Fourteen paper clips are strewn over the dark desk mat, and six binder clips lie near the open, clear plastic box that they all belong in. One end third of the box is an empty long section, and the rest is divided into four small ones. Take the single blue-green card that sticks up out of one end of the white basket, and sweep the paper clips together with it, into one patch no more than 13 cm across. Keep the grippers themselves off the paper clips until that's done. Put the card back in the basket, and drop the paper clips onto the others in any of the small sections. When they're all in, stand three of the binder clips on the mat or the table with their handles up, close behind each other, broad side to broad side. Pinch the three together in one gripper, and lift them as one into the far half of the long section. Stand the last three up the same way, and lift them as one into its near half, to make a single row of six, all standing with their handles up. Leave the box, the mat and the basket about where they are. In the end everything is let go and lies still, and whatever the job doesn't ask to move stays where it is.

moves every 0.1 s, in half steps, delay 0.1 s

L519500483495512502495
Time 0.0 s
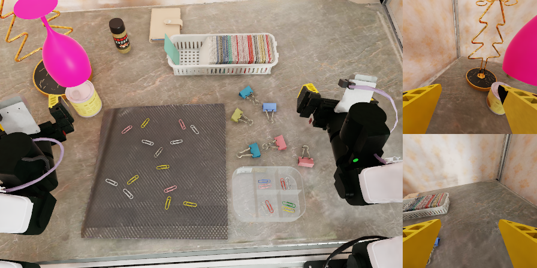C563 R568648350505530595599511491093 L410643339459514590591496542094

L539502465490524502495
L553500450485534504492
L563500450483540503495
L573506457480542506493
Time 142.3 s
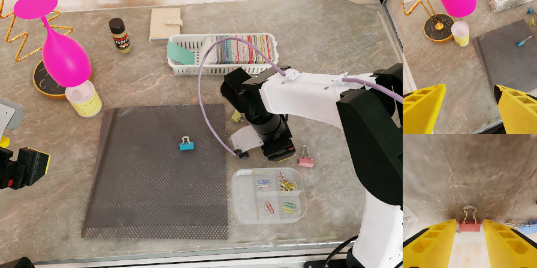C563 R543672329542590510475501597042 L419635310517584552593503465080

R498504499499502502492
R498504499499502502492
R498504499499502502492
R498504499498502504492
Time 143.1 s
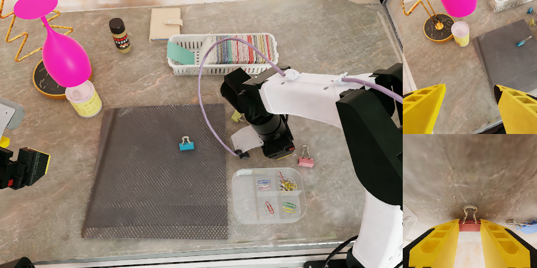C563 R543672329543590510475501597031 L419635310517584552593503465080

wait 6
R501482498
R502460496
R503438495496502500500
R504418491
R500400500501504503500
R498392508507506503500
R468402507535522514500
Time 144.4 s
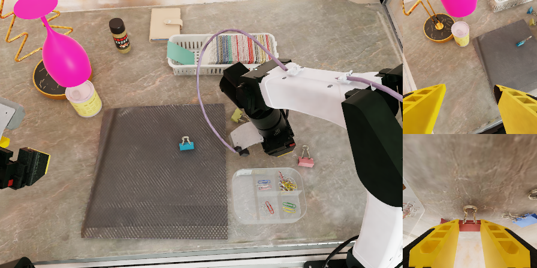C563 R543667329543590508475503597031 L419635310517584552593503465080

R439418502562540523500
R417428498585558531500
R404436506599570538500
R402432520605582558500
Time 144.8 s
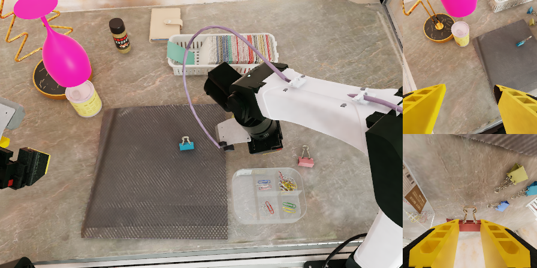C563 R530660327536589528491473596031 L419635310517584552593503465080

R401422531608586575500
R406412526603584591500
R405402519599580600500
R404412508588576608500
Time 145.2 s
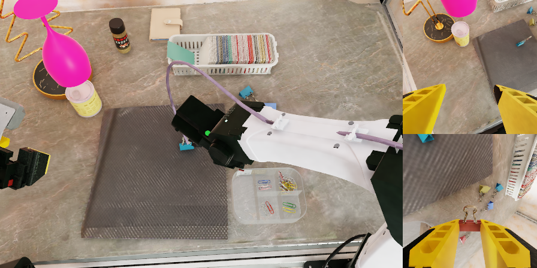C563 R517658325525582552527443577031 L419635310517584552593503465080

R401422500581572615500
R410434495570568624500
R415440493564564632500
R417456489556558635500
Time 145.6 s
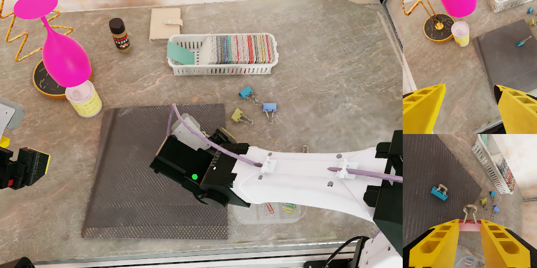C563 R501656320505568573575449542031 L419635310517584552593503465080

R413466483551552637500
R427486490539542614500
R444504498528534591500
R473512516520526560500
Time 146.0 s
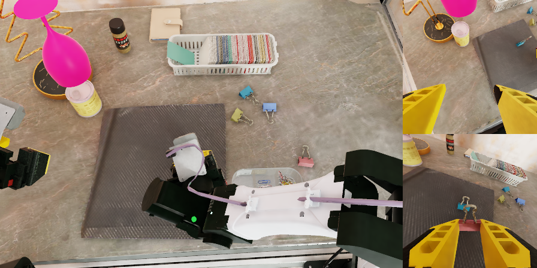C563 R491661315489555583596484523031 L419635310517584552593503465080

R490516526516522536500
R495500524515516525500
R494480522512514521500
R494464517513512519500
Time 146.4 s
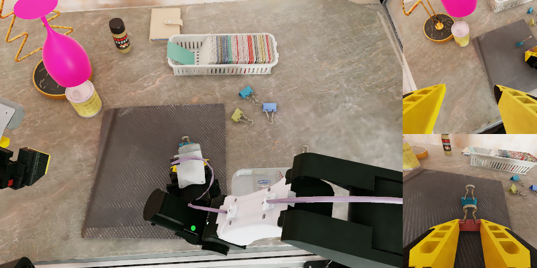C563 R490668315488553584598492519031 L419635310517584552593503465080

R495462515511512519500
R498464514512510517500
R498464514511510514500
R499468513510508511500
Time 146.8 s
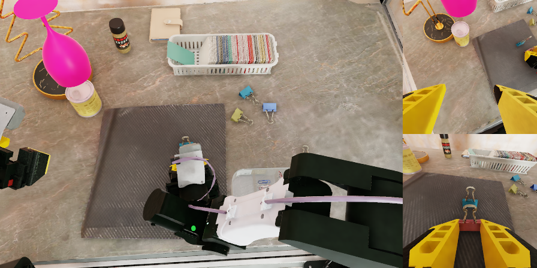C563 R490667316487551585598495518031 L419635310517584552593503465080

R499474511507506508500
R498478508504504506500
R497482505502502505500
R495486502
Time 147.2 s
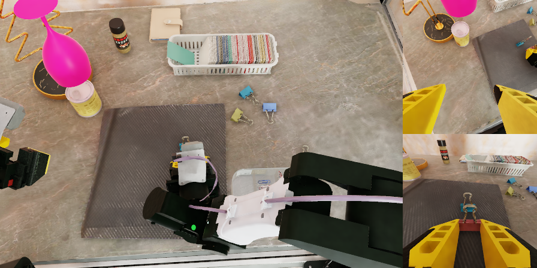C563 R490666317489548587599497514031 L419635310517584552593503465080

R494488499
R496494500
R496496500
R496498500
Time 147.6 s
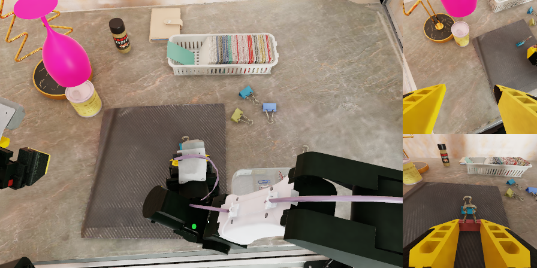C563 R490664317488547588599499514031 L419635310517584552593503465080

hold
hold
hold
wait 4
R498512510
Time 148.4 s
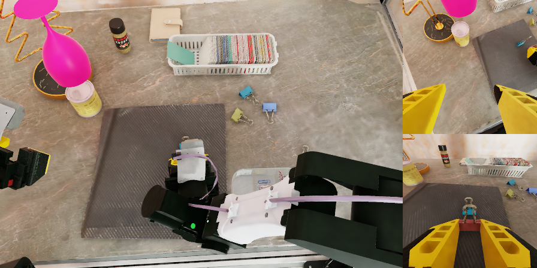C563 R490663318488547588599499514031 L419635310517584552593503465080

R493520523
R491528533501498503500
R486538535
R488552521
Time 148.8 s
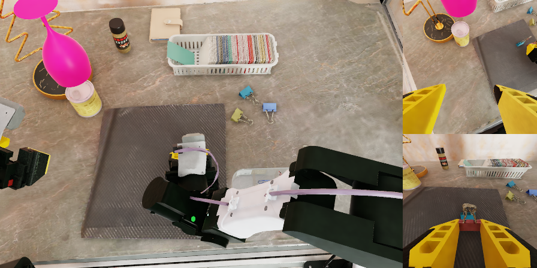C563 R490663321489546588599501512031 L419635310517584552593503465080

R490556511498494495500
R489544504497494496500
R490534502497496496500
R493526501
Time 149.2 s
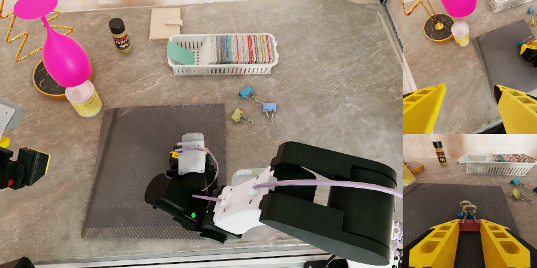C563 R489668323489546588599500512031 L419635310517584552593503465080

R494524499
R498528499497496496500
R498528499497496496500
R499524497
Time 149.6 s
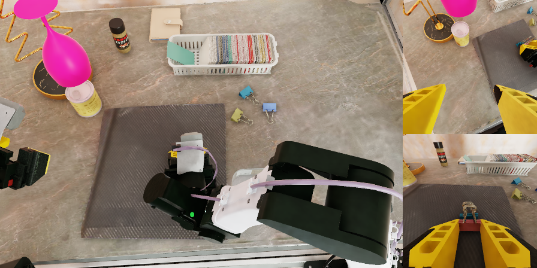C563 R489669324489546588599500513031 L419635310517584552593503465080

R501514498
R501506498
R503506499
R503506499
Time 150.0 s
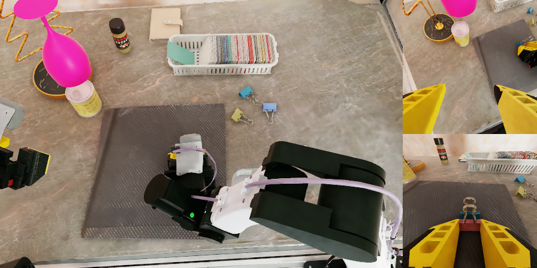C563 R488670324488546588599500514031 L419635310517584552593503465080

R505508498
R505506498
R505506498
R505506498
R505506498
R505506498
R505506498
R505506498
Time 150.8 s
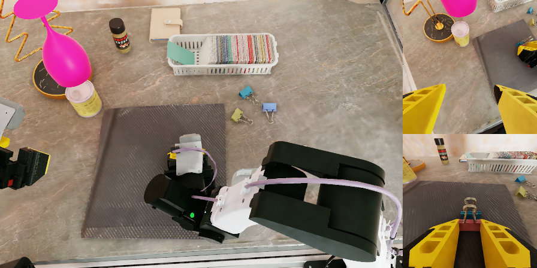C563 R488670324487546588599501514031 L419635310517584552593503465080

R505506498
R505506498
R504506497
R505506498
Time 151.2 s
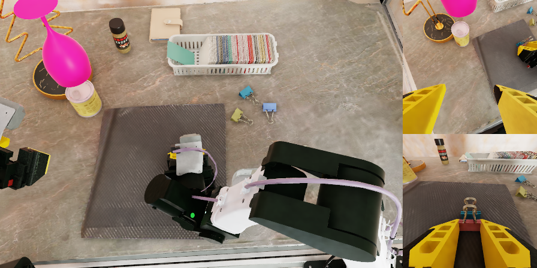C563 R488670324487546588599501514031 L419635310517584552593503465080

R505506498
R505506498
R504500497
R504496497
R504494497499500497514
R504494497
R503492499499500497531
R496490500500498500522
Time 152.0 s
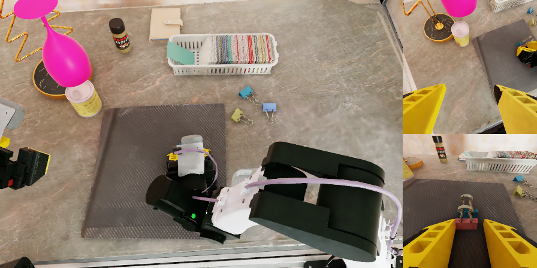C563 R490671324490546588599498513049 L419635310517584552593503465080

R492484483499498502512
R489482466496496503500
R494474455
R500466445496496498500
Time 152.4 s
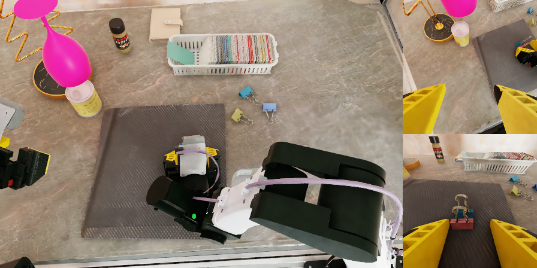C563 R491671323491546588599497511066 L419635310517584552593503465080

R502436448
R505406461500500500500
R515390474498502499500
R520386481496504498500
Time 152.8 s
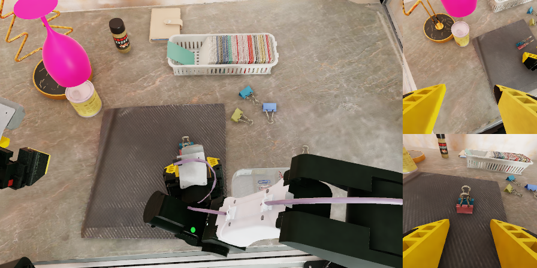C563 R492666315491551586598492515066 L419635310517584552593503465080

R548410501478508485495
R574430517460514472495
R595452523444516465492
R611468523434518462494
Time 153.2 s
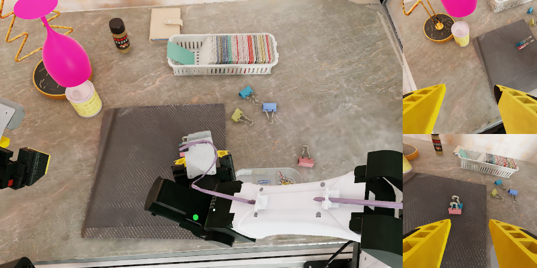C563 R501655317502565576598483512059 L419635310517584552593503465080

R615484505423514470494
R614492492415512478500
R619496483408514490500
R618498476405516500500
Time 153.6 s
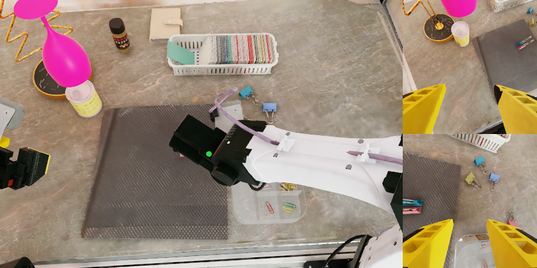C563 R518657322520586546596473508054 L419635310517584552593503465080

R613498467402520516500
R606500457399524526500
R598502465407528538500
R596500475416532547500
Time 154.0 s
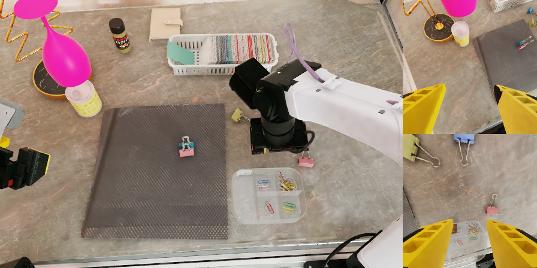C563 R540660322518598496598482499054 L419635310517584552593503465080

R576506479436528543500
R557514483451520534500
R521504483471504524500
R496492489486496516500
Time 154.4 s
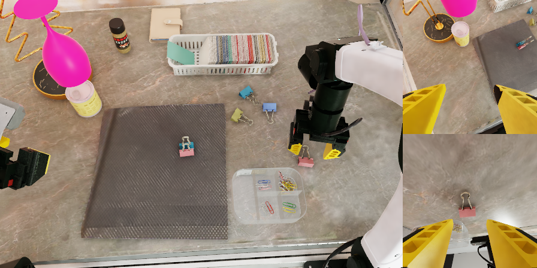C563 R557665321496592462598496480054 L419635310517584552593503465080

R487478499496492509500
R490476502499494506500
R493476501498494504500
R495478502
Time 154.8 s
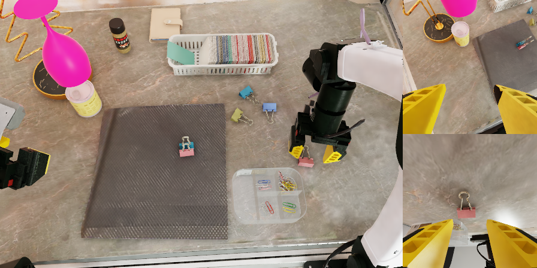C563 R557666321492591458598499481054 L419635310517584552593503465080

R495482502
R496488498
R497492496
R498496499
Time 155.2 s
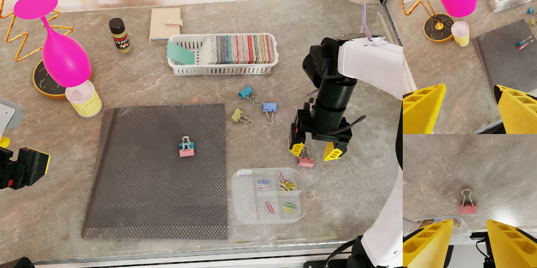C563 R557664321492590457598500483054 L419635310517584552593503465080

R499496502
R500498504
R500498504
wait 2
R497518505503498499500
R493534506504496500500
R494546508504494500500
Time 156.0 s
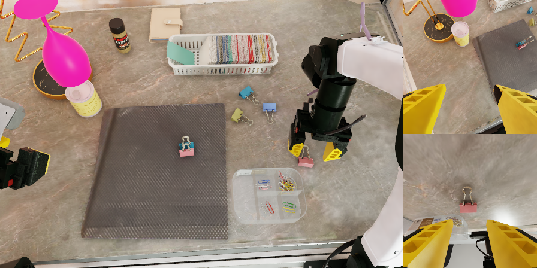C563 R556664321493590457599500483054 L419635310517584552593503465080

R496556509504496500500
R500558500
R503556493496500498500
R503544493
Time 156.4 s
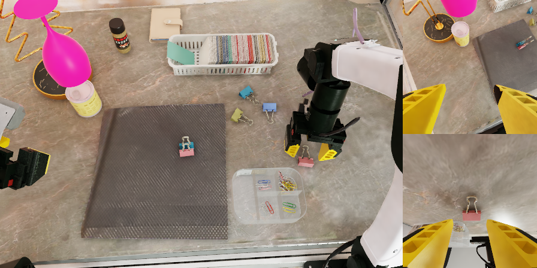C563 R555667322493591459599501485054 L419635310517584552593503465080

R503536495
R503530495
R503528493
R503526493
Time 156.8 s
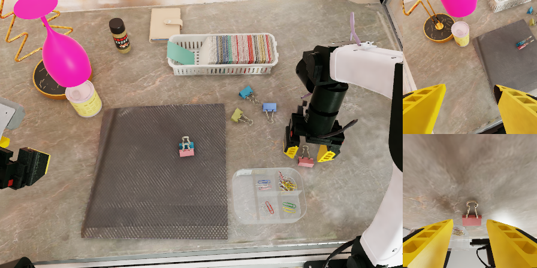C563 R555669322493591459599501485054 L419635310517584552593503465080

R504526491
R503522493
R504514497
R502506501
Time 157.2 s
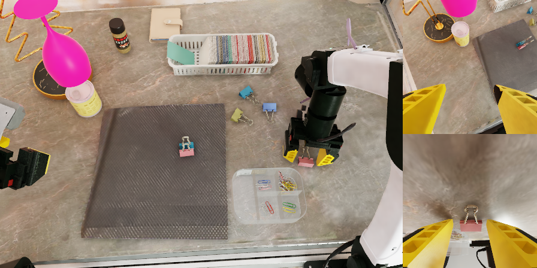C563 R555672321493590457599500485054 L419635310517584552593503465080

R501504503503498499495
R501504503503500499495
R504504502501500498492
R504504502501500498492
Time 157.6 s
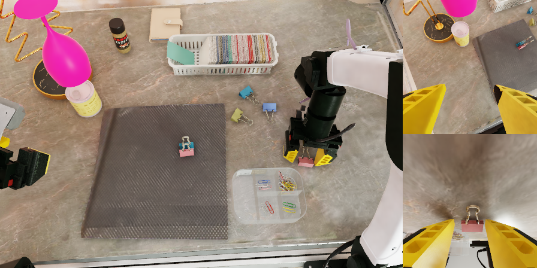C563 R555672321492590457599501485047 L419635310517584552593503465080

R504504502501500498492
R504504502501500498492
R504504502501500498492
R504504502501500498492
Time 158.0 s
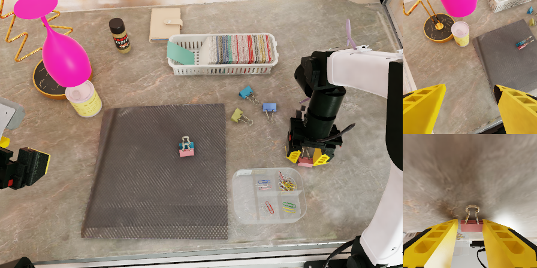C563 R555672321492590457599501485036 L419635310517584552593503465080

R504504502501500498492
R503504504501500498492
R503504504501500498495
R503504504501500498495
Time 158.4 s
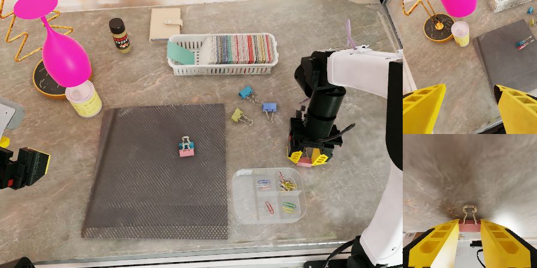C563 R555672321492590457599501485031 L419635310517584552593503465080

R503504504501500498506
R503504504
R503504504
R503504504
R503504504
R503504504
R503504504
R503504504
R504476500
R505448498
R505422494497500496500
R507396490
R506380501504500497500
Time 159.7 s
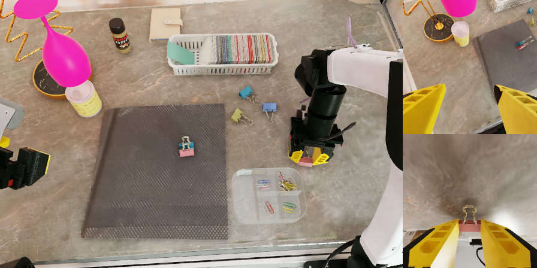C563 R555669321493590456599500485031 L419635310517584552593503465080

R506378505508500497500
R469400510533484482500
R433422511556470466500
R399434517577460454500
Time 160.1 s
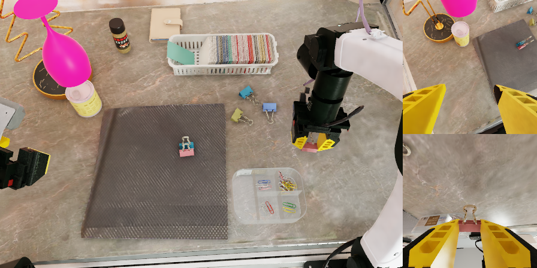C563 R550657323503595468600495495031 L419635310517584552593503465080

R392446531594462451500
R390448550613480467500
R382442562629490488500
R366436550629494512500
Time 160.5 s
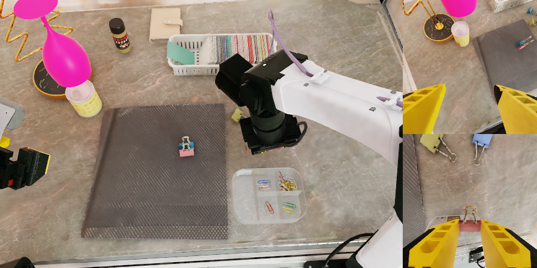C563 R531655321525597508595474517031 L419635310517584552593503465080

R349430535626492528500
R356432523612498544500
R372434515601504558500
R388438507587508568500
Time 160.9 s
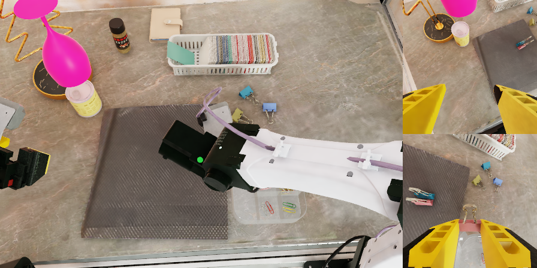C563 R509654318514581557594471518031 L419635310517584552593503465080

R391438497582506574500
R397454485570502568500
R404476475558498560500
R434500495540504547500
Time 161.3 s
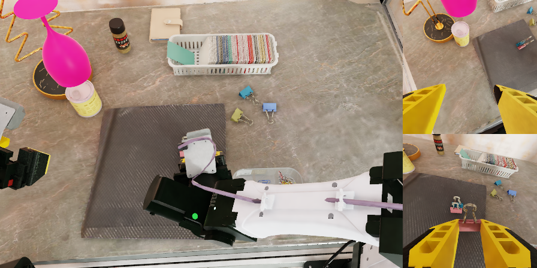C563 R496655312494559580598488517031 L419635310517584552593503465080

R458510513527508537500
R479518526519510526500
R492528527512510517500
R498514523510508511500
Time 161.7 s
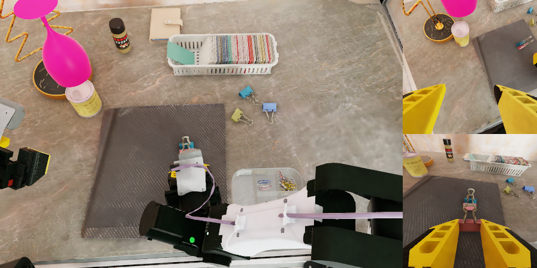C563 R490663310487551585598495518031 L419635310517584552593503465080

R497492521510506511500
R492472516509506513500
R491468514509506513500
R494470513508506511500
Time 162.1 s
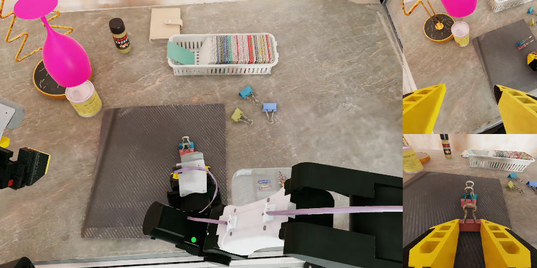C563 R491667311488550586598495517031 L419635310517584552593503465080

R494470513508506511500
R494472513506506510500
R496476509506504507500
R493480506504502506500
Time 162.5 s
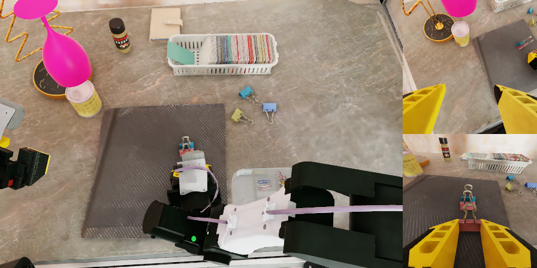C563 R491666313489548587599496515031 L419635310517584552593503465080

R490482502503500508500
R490484502501500507500
R491486500
R493490501
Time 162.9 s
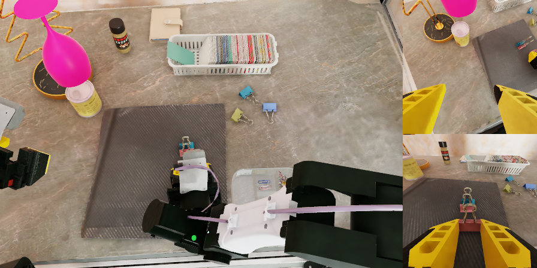C563 R491665313488547588599498514031 L419635310517584552593503465080

R496494500
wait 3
R497510512
R493520525
R490528535499498502500
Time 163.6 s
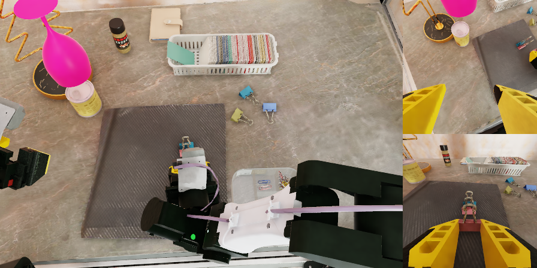C563 R490663314488546588599500514031 L419635310517584552593503465080

R488540534
R491556520496494494500
R494564508495492491500
R493552501494492493500
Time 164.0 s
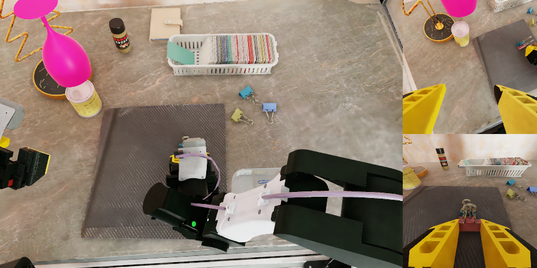C563 R490666320489544589599501512031 L419635310517584552593503465080

R494542499494494495500
R496534498495494496500
R497532496494494493500
R500534496494494493500
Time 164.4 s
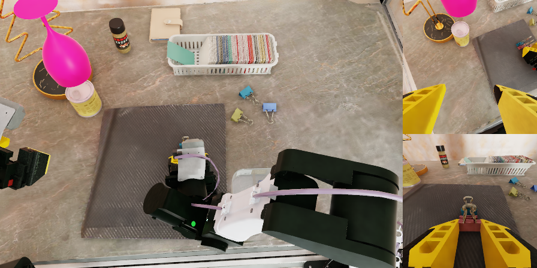C563 R489667320488544589599502512031 L419635310517584552593503465080

R500536496494494493500
R502532496494496493500
R502520496495498496500
R501508498
